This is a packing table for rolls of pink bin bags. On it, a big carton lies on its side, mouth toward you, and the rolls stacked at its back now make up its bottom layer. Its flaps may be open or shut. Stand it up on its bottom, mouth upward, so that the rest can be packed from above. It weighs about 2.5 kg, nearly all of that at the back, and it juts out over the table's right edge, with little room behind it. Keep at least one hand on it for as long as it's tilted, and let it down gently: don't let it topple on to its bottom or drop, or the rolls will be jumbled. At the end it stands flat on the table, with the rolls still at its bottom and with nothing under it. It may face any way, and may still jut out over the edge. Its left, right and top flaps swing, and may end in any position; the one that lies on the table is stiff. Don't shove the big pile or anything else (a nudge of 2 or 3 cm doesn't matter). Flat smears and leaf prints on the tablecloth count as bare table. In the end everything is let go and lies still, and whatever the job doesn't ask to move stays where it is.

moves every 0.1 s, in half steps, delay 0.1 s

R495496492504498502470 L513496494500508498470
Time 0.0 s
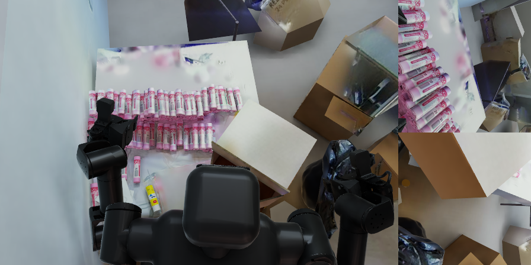C569 R618784320479583552594503533105e600764224 L430781381524557579595502470105e431779268

R491490487506494503470 L527492491502518498470
R483484476511490509477 L542484483504530498477
R478480468515488510493 L554482476502538496494
R473474459519488512500e440494448 L571476468504550496500
R466468451524484514500e437486443 L585472465505560493500
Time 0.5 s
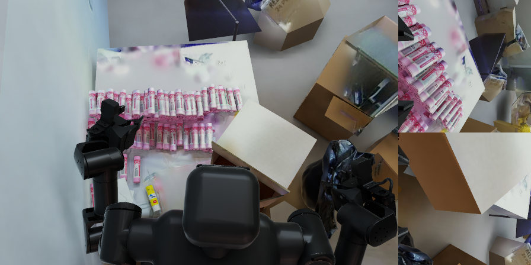C569 R614781316470577556591505541075e592766220 L439778377542555573587499451075e427778266

R468468445521484512500 L586474462503562494500
R466470447522486514500 L586476462503560494500
R463470452524484515500 L588476462503560494500
R463472454524484515500e470440429 L588476462503562494500
R461474454522484514500e494410410 L588476462505562493500
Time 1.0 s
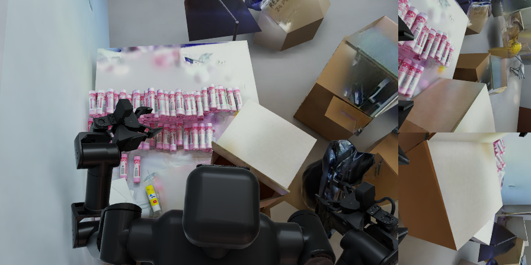C569 R601771304448554566580505560075e575762208 L465770366581547535541498409075e417773271

R456480448518482514500 L590476460505562493500
R449480455518480514500 L590478458503564494500e485474564
R444480464520482516500e499428454 L588480458503564494500e488470572
R439482477520482516500e502446468 L586484456503562494500
R436486483518480516500 L590484454503562494500
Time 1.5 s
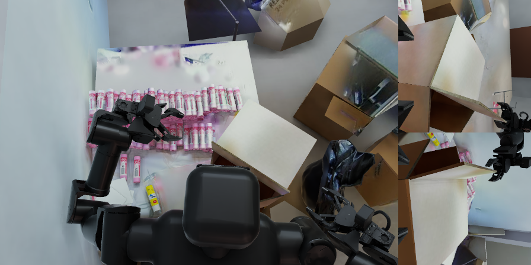C569 R588763295431532565568500573075e573744192 L489764354590541486484501401075e415768286

R441488498518482514500 L578488459503554494500e520476568
R451492511517486512500e518496500 L564492463504546496500e513472561
R463496514513488511500e534488498 L541500473502532500500
R473502509507490507500 L534500478500524498500
R487502506504496504500 L517500488500512498500e500486518
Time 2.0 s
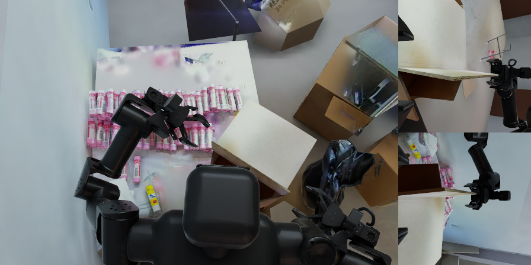C569 R575760296420516558558495581075e576742191 L505761345579538451446505416075e420763300

R496500502e512494499 L506500497e489486509
Re512490497 L496502502
hold
hold
hold
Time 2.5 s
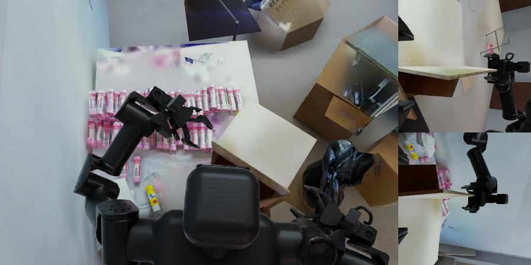C569 R574760296419514557557495582075e578741191 L507761344577537449443505418075e420762302

hold
R485500508 L509500491502500500500
R470500515502500498500 L520500480504500498500
R454498525e526484497 L536502466
R447498534e542480499 L548502461e490492503
R448500522502494500485 L544500463502502498485e487488506
R458498517504496500485 L529502471504502500485
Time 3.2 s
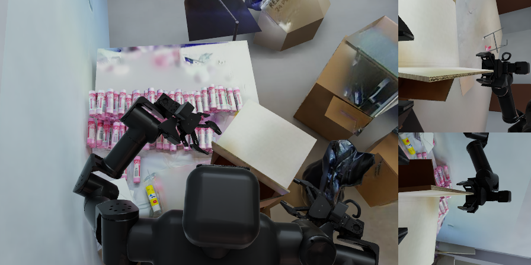C569 R566761302420514558558493581073e582739191 L515761338578537450444508418073e420763301

R473498511506500497469e530482501 L518500478504502498470
R482498502508500495477e540468498 L508500485506502497477
R489504491504496496464 L501502490508500495464
R495504492504498496474 L499502492508500495474e483494494
R498502496504500498466e526476499 L498502496504500498467e484492498
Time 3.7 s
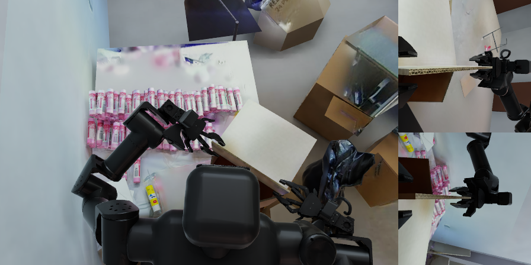C569 R561760304420514558557487581028e587736191 L518761334579537451444514419027e419763300

R498500496502500498478e534470500 L498500496502502498478
R497504494500498498490 L500498496502500498491
R500504496 L498500496
R500504496
R500504498
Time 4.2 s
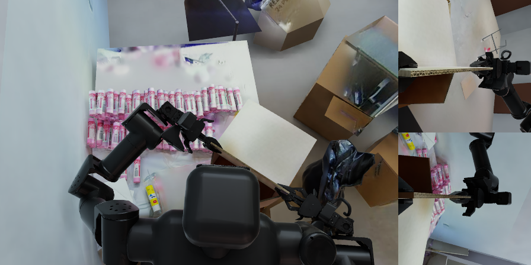C569 R561760303420513559557484581004e591732191 L518761334580537452444516419004e417762299

R500504498
R500504498
R500504498
R500504498
R500494496 L501490494
R497484492500496502497 L503480488
R501476490e522470498 L502472484
R503468490502496500497e528462497 L504464483
R505460487500494500497 L506458479502498498497
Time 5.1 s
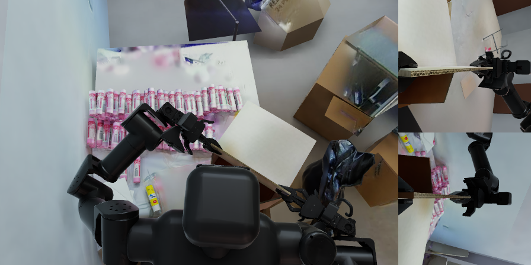C569 R561759302419513558556485581004e592730191 L517760332580537452444514418004e416761299

R507456487500494500497 L506454477502496498497
R505456487502494500497 L506454477502496498497
R505458489502494500497 L506454479502496498497
R505460491502494500497e520464500 L506456481
R505462493502494500497e523464504 L504458483502496498497
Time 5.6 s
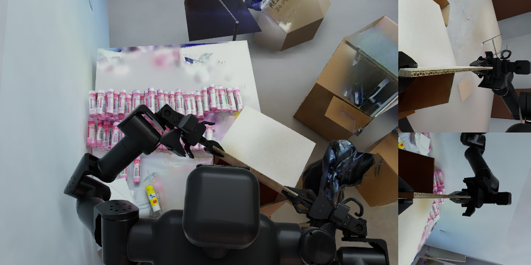C569 R563749299417513554553486584004e596721190 L519750327581537456448513416004e414760300

R506464495500492500497 L504462485
R506466495500494500497 L504462485502496498497
R506468497502494500497 L505466487
R506470499502494500497 L505466489504496498497
R504474502500494500497 L505470491502496498497
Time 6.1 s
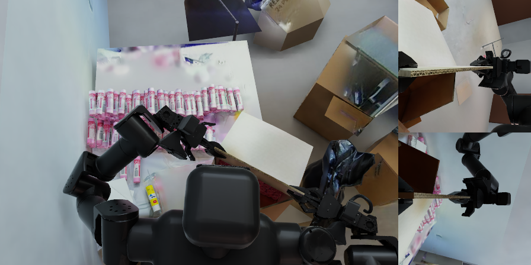C569 R565742298414513550549487587004e600715190 L519743324583537459451512413004e414759301

R502474502500494500497 L503470492502496498497
R502478502 L503474494
R502480502502494500497 L502478496504496498497
R500486504 L502482496
R500488504 L502482498
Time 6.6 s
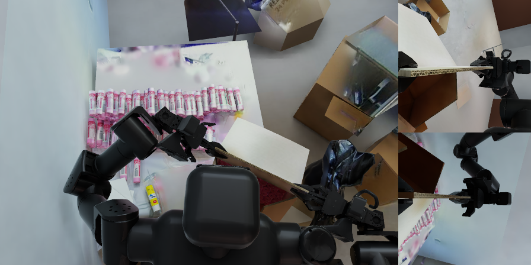C569 R566737299412513546545488589004e603713192 L520739323584538462455512411004e415758302

R500490502 L502486498502498498497
R500490502502498500497 L502486498
R498492502 L502488500
R498492502 L502490500
R500494500 L504490500
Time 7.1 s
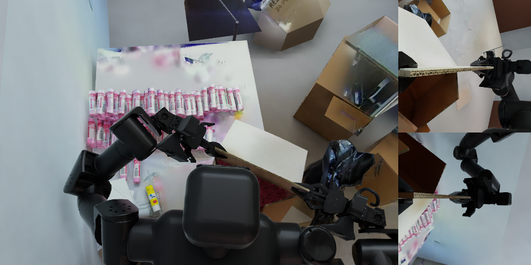C569 R567737299412513545544488589004e604712192 L519738322585538463456511411004e415758303

R498494500 L504490500
R498494500 L502490500
R498494500 L502492500
R498496500 L502494498
L502496498
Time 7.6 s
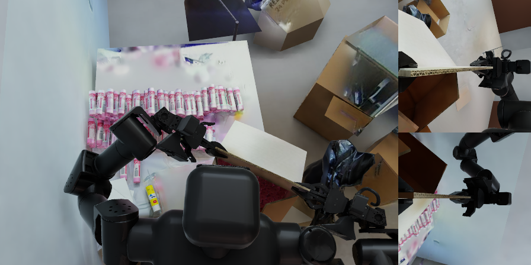C569 R567736299412513545544488589004e604712193 L520737323585538463456512411004e415758303

hold
hold
hold
R505496511 L507496511
R511492523 L513492523
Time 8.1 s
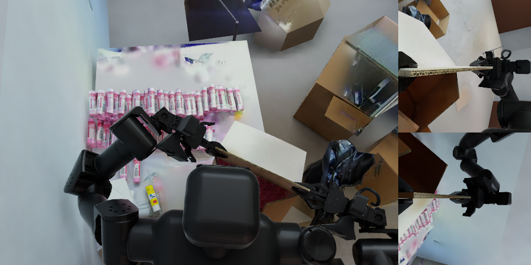C569 R567736299412513545544488589004e605713193 L520737323585537463456512411004e415757304

R518492538 L518492538
R523494548 L523494548
R531496563 L531498563
R536498572 L536500574
R539498580498498500497 L539502580496498502497
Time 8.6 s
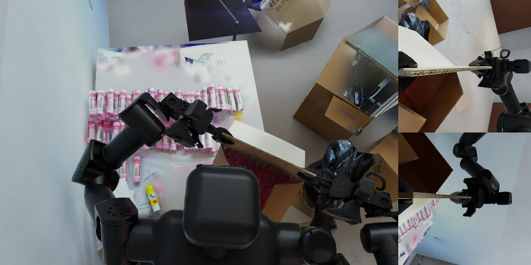C569 R572735309412513545544488589004e615715201 L525735333585537463456513411004e421755310

R539498582496498500497 L539504582494498503497
R540502586494500503497e555518582 L538510588490498505532
R540504588490500505497e550516587 L538514590487498507532
R544508590487500507497 L525528602481492512524
R548512591485500510497 L510542612477488515507
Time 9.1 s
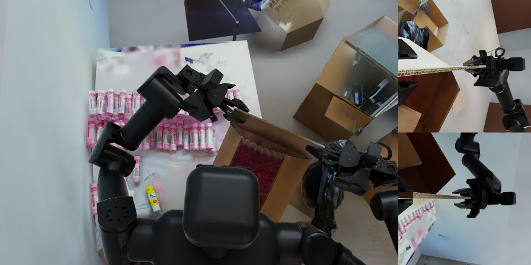C569 R581737330411514544543496590004e630719221 L536734353584536460455508411028e434748322

R548518593483500510497 L493546621475484515500
R546522593481500510497 L480550627473480515500
R546526591481500510497 L465548606477478513533
R546530591481500510497 L457542583483478510533
R546534590483500510497 L454532559489482507540e483478508
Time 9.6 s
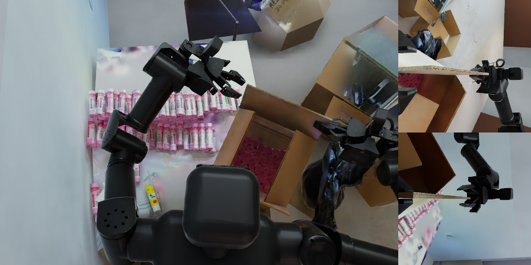C569 R594745355409513540542519589004e640713250 L534741382586536465467487406053e445737330

R544538588485502508497 L456524543493484507538e474482505
R538536572489502505497 L459524531495488507527
R533534559492502503497 L466522520494490505513
R527526545 L475520513496492504500
R520518534498502500497 L481520508497494506500
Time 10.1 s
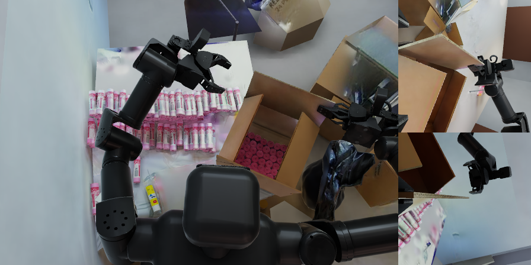C569 R602754372408512538540533586004e638707277 L527742390589535471475485404100e441734331

R517514530 L488520503497496506500
R520516532 L489520505496496504500
R519516530 L489520505496496504500e486492502
R517514528 L489522505496496504500e486490502
R515510525 L490516505
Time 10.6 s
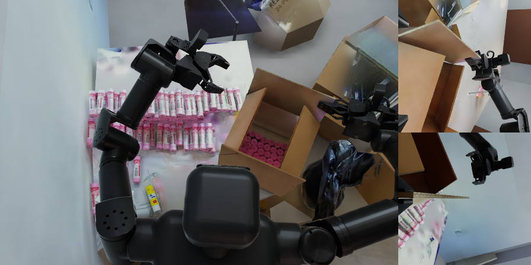C569 R605761378408512538540534585004e634710288 L526744390589536472477484404100e439734330

R515508523 L498506502
R514514517500502500497
R511520513498502498497
R509512507
R507506505
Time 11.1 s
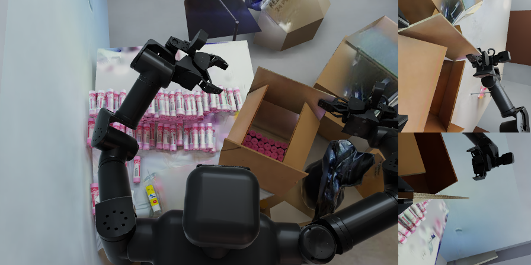C569 R607764381408512538540535585004e631713293 L525745390589537473478483404100e439734330

R506506503
R506506501
R506506501
R506506501
R506506501
R506506501
R506504501500502498517
R508502503500502498517
R521502494500508498515
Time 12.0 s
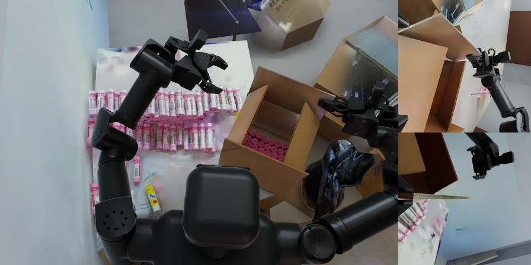C569 R607764382409512539541534585011e631713293 L525745390589537473478483404100e438734330

R532502484498512500506
R553500472500520500520
R567500467500526500519
R568498458498528500540
R560496457498528500540
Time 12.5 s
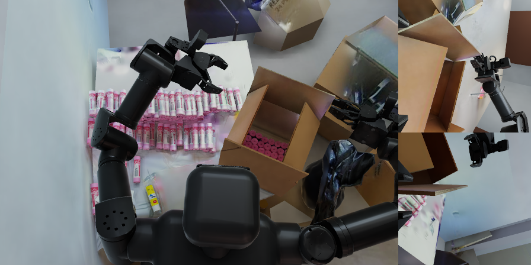C569 R619764377417513554555534577042e636712283 L525745390589537473478483404100e438734330

R540492463500522502532
R527494473500516502515
R513496487500508500505
R503498494
hold
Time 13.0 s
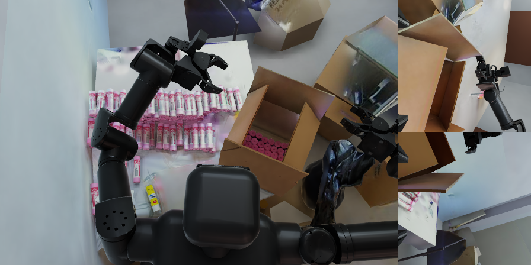C569 R627763371426513566566534567079e639711269 L525745390589537473478483404100e438734330

hold
hold
hold
hold
hold
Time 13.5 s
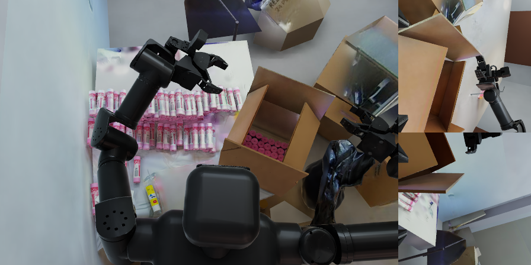C569 R627763370426513566566534567079e640711269 L525745390589537473478483404100e438734330

hold
hold
hold
hold
hold
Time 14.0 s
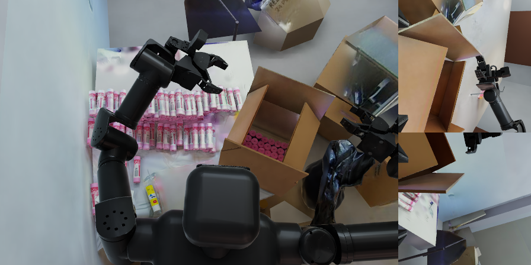C569 R627763370426513566566534567079e640711269 L525745390589537473478483404100e438734330

hold
hold
hold
hold
hold
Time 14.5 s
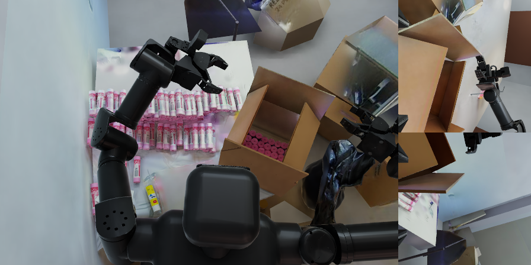C569 R627763370426513566566534567079e640711269 L525745390589537473478483404100e438734330

done
